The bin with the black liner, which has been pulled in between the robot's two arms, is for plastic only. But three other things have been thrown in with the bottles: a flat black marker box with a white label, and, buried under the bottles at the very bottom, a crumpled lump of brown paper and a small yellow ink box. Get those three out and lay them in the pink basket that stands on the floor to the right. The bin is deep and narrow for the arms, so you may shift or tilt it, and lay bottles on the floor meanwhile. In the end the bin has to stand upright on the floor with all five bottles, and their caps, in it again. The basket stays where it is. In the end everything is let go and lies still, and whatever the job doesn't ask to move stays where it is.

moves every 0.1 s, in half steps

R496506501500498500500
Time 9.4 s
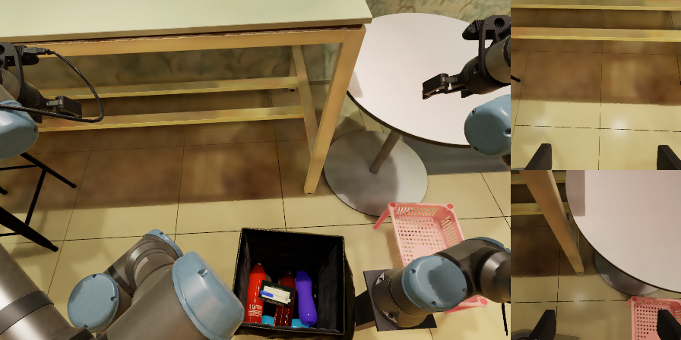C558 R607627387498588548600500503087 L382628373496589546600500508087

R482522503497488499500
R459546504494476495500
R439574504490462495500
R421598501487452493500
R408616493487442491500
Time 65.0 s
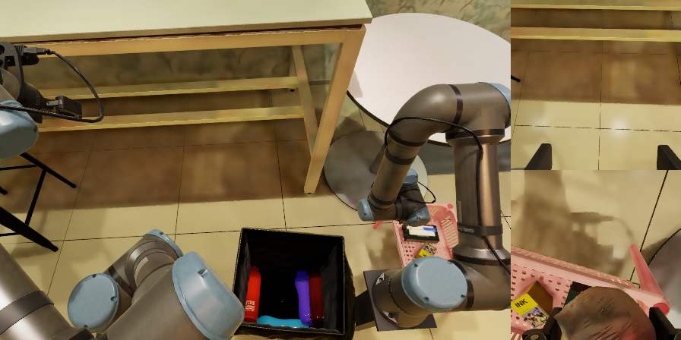C558 R648798379524597496483508598076 L382628373496589546600500508087

R664600359505602490490
R640592350503596491490
R612586348503588491490
R589576353501580491490
R567568364501570491490
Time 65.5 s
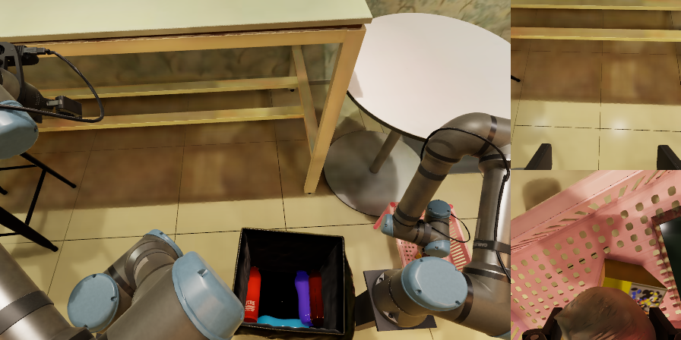C558 R676818346523595481553504585076 L382628373496589546600500508087

R549556380500560492490
R534546400500548494490
R521532425501534496490
R511520453501520497490
R502508480499508498490
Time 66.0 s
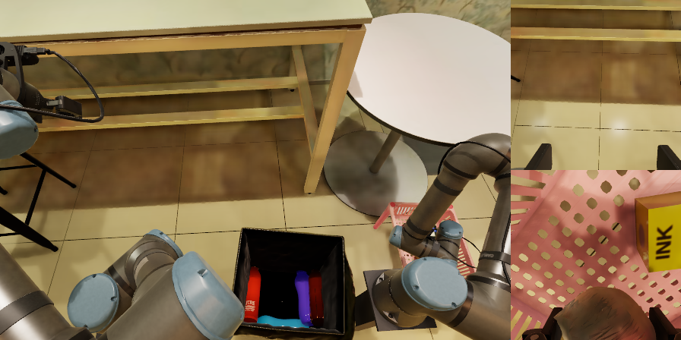C558 R682826328520595475576501565076 L382628373496589546600500508087

R501504496
hold
hold
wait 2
R499516498
R500546500
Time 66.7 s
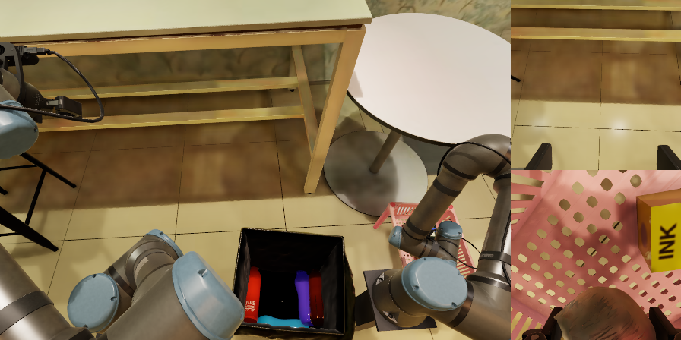C558 R682828327520595475576501565076 L382628373496589546600500508087

R500560500
R500538500
R500512500
hold
hold
hold
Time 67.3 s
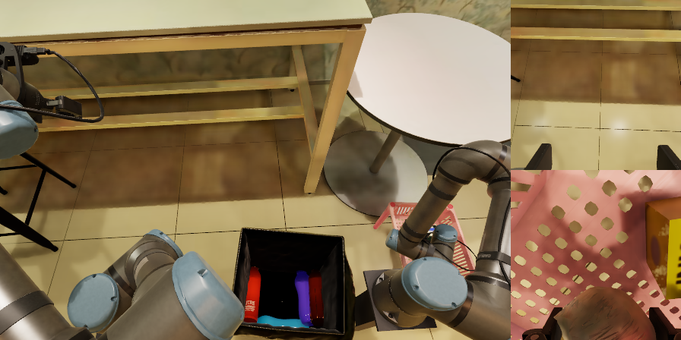C558 R682834327520595474576501565076 L382628373496589546600500508087

R500498500500500500514
R500498500500500500512
R501498502500500500512
R501498502500500500508
hold
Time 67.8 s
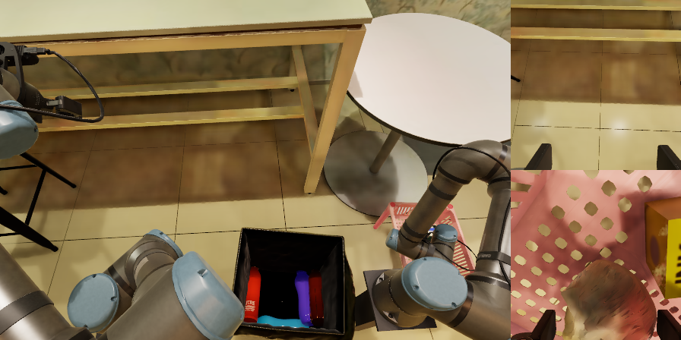C558 R682834327520595474576501565087 L382628373496589546600500508087

hold
R494460508
R488422514
R485392519503498501500
R486392517
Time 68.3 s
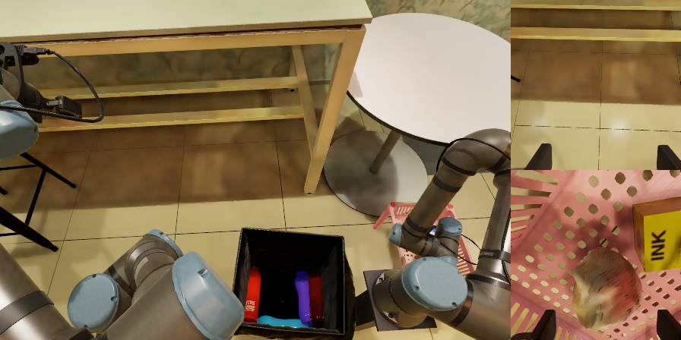C558 R680820330520595475576501565087 L382628373496589546600500508087

R491390511503496501500
R495390506
R503392495
R508392491
R514392483
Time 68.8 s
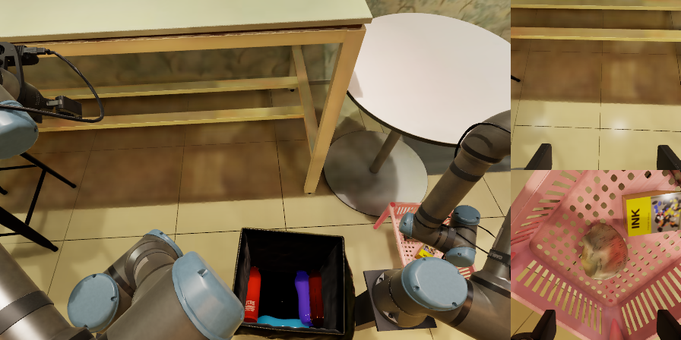C558 R680795330520595476575501566087 L382628373496589546600500508087

R517392480497504499500
R512432486
R506472494
hold
hold
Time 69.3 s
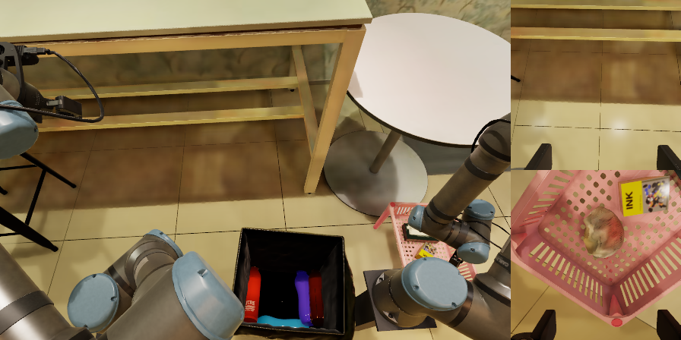C558 R682784328520595475576501565087 L382628373496589546600500508087

hold
hold
hold
hold
hold
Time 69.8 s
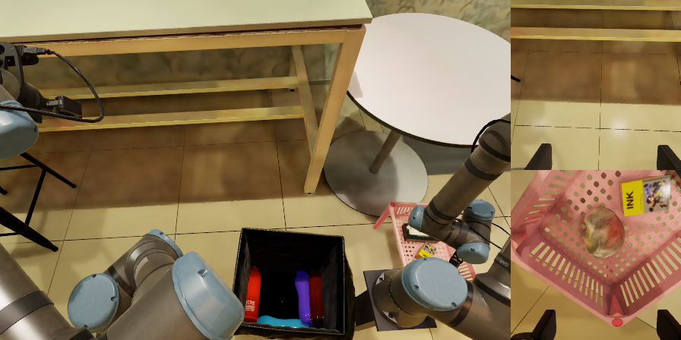C558 R682784327520595475576501565087 L382628373496589546600500508087

hold
hold
hold
hold
hold
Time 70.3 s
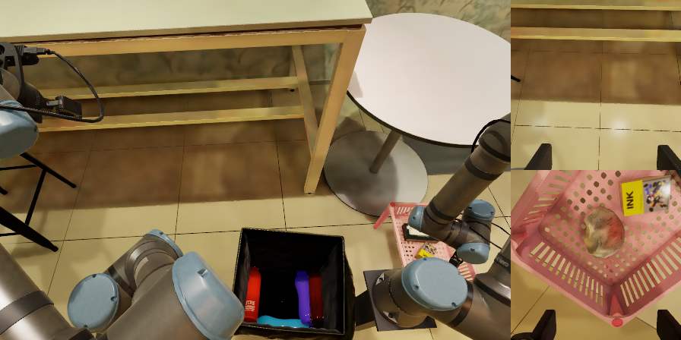C558 R682784327520595475576501565087 L382628373496589546600500508087

done
